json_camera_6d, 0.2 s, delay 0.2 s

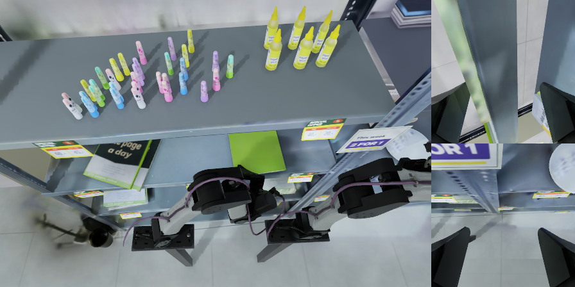R 555 86 761, -2 -43 90, 100 -6 0, 87. L 97 130 1027, 11 -59 80, -4 80 60, 87. Camera 931, -1 -50 -87
{"right": {"position": [0.555, 0.086, 0.761], "rotation": [-0.060, -0.898, -0.435, 0.998, -0.065, -0.004], "gripper": 0.087}, "left": {"position": [0.097, 0.130, 1.027], "rotation": [0.993, 0.100, -0.062, -0.042, 0.798, 0.602], "gripper": 0.087}}

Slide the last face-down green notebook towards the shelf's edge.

{"right": {"position": [0.555, 0.086, 0.761], "rotation": [-0.059, -0.898, -0.436, 0.998, -0.064, -0.004], "gripper": 0.087}, "left": {"position": [0.055, 0.169, 1.040], "rotation": [0.994, 0.111, -0.015, -0.088, 0.853, 0.515], "gripper": 0.087}}
